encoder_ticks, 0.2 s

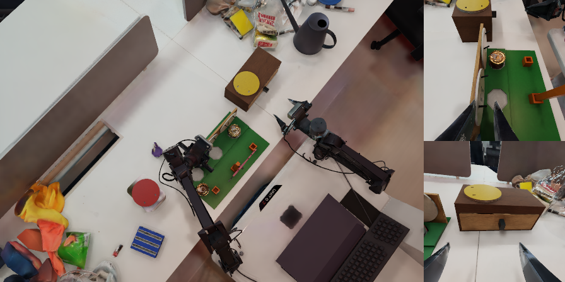R joints 5 1 2 -13 7 -5, 239 -310 118, 97 -7 -24, -4 -99 12, 88. L joints -20 110 88 -44 47 59, 367 34 146, -1 -79 -61, -100 0 2, 22. Camera 152 249 1498, 16 -18 -97, -76 -65 0
2099,2059,2071,1905,2132,1989,88,1820,3294,3048,1549,2587,2722,22

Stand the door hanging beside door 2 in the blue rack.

2099,2059,2071,1905,2132,1989,88,1817,3313,3081,1551,2579,2723,22
